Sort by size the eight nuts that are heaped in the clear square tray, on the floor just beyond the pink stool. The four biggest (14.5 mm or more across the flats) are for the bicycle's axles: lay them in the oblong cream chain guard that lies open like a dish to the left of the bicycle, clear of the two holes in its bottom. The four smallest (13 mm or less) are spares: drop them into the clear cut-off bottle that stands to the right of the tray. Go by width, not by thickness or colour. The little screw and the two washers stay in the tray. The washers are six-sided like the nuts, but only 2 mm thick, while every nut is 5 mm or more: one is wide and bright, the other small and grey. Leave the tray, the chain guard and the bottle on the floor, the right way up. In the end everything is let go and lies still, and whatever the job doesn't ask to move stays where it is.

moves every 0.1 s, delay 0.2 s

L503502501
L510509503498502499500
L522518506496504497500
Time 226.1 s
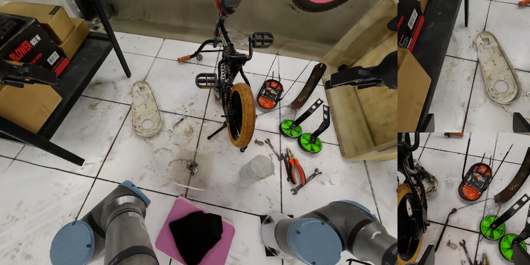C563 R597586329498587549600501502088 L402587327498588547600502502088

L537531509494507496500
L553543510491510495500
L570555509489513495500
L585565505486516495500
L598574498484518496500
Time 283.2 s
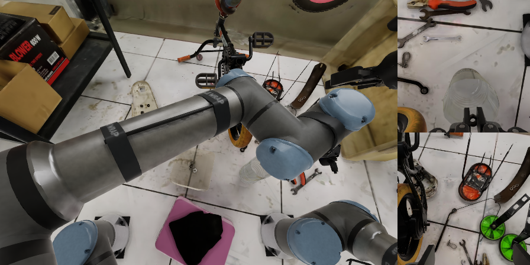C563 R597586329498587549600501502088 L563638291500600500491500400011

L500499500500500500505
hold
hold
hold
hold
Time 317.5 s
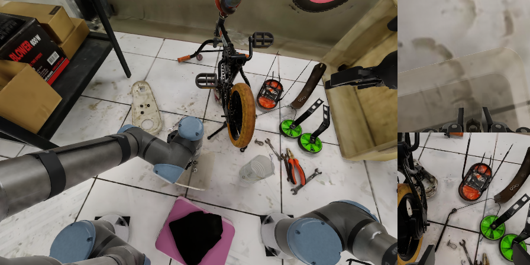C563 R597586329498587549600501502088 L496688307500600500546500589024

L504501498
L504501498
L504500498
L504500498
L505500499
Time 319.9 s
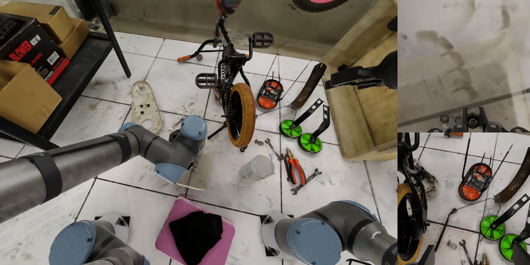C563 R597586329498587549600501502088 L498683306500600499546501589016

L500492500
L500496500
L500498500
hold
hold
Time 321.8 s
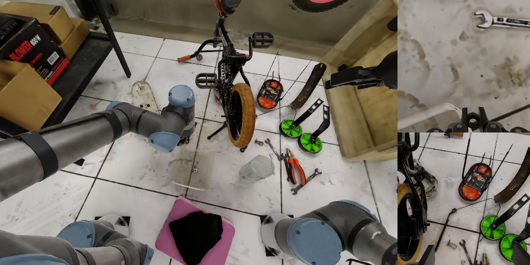C563 R597586329498587549600501502088 L488676330500600500560500580016

L408503591499521500490
L405504584500521500490
L404504575500519500490
L408505565500518500490
L417505553500515500490
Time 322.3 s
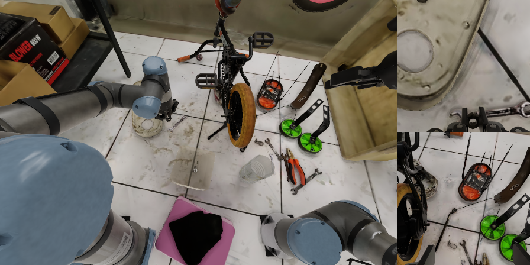C563 R597586329498587549600501502088 L463677360500600500576500565016

L430505541500513500490
L448504529500509500490
L466503518499506500490
L480502510499503500490
L489502505
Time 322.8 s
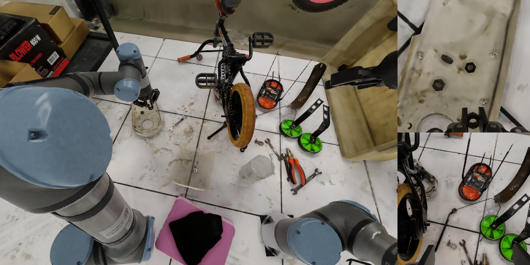C563 R597586329498587549600501502088 L440678376500600500585500552016

L494502502
L497502501
L498501500
hold
hold
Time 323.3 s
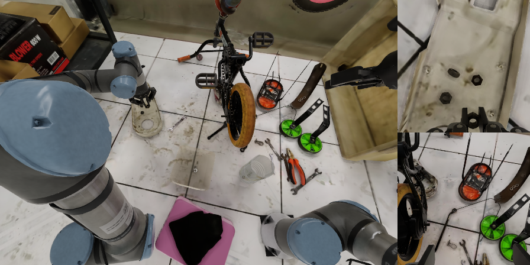C563 R597586329498587549600501502088 L437678378500600499586500551016

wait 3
L500510500
L500528500
L500537500
L500533499
L501523499
L501514499
L501507499
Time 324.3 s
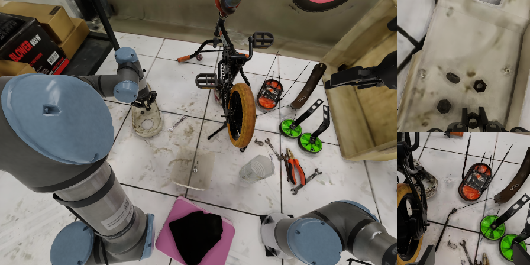C563 R597586329498587549600501502088 L437686378500600499586500551015

L501504500
L500502500
hold
hold
hold
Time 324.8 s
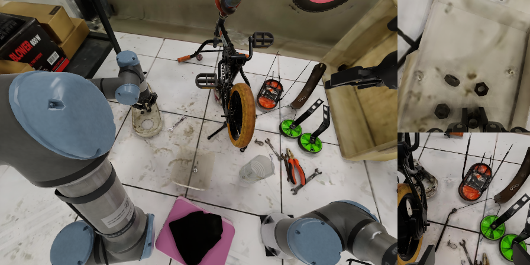C563 R597586329498587549600501502088 L437688378500600499586500551015

hold
L500499500500500500514
L500499500500500500507
L500499500500500500507
L500499500500500500507
L500499500500500500506
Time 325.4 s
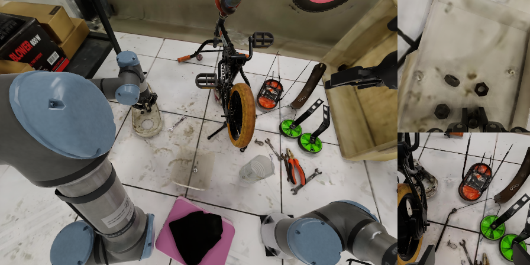C563 R597586329498587549600501502088 L437688378500600499586500551016

hold
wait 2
L500490501
L500474500
L500466500
L500470500
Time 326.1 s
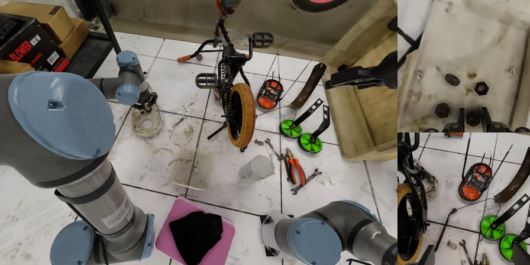C563 R597586329498587549600501502088 L437686378500600499586500551022

L500478500
L500488500
L500494500
L500497500
hold
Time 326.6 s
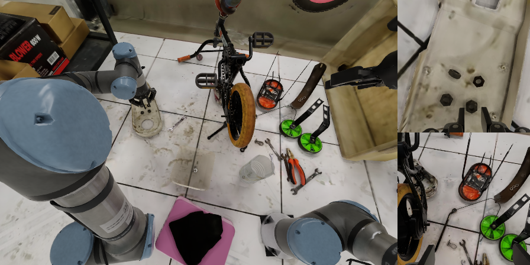C563 R597586329498587549600501502088 L437679377500600499586500551022

hold
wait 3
L512500494500503500500
L542498477500511500500
L582495448500522500500
L621493412500534500500
